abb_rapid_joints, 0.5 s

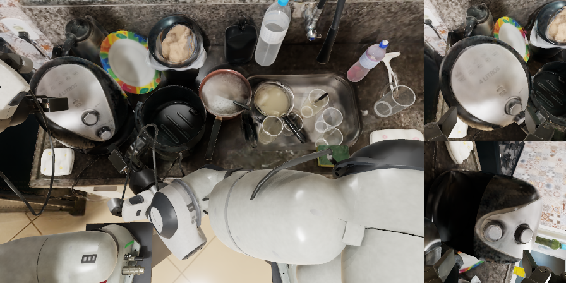R joints 33 5 41 -145 -134 128 53, 270 235 236, 74 62 -27, 9 32 94, 88. L joints 4 -65 5 -163 2 125 8, 346 360 403, 47 0 -88, -2 -100 -1, 88. Camera 71 -21 974, 29 -1 -96, -2 -100 0
T_ROB_R: MoveAbsJ [32.9,5.4,40.7,-144.5,-134.5,128.3,53.3], vmax, fine, tool0;
T_ROB_R: g_MoveTo 87.8;
T_ROB_L: MoveAbsJ [4.1,-65.2,4.8,-162.7,1.7,125.0,7.8], vmax, fine, tool0;
T_ROB_L: g_MoveTo 87.8;

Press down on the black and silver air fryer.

T_ROB_R: MoveAbsJ [32.7,5.7,40.8,-143.8,-135.4,128.7,54.2], vmax, fine, tool0;
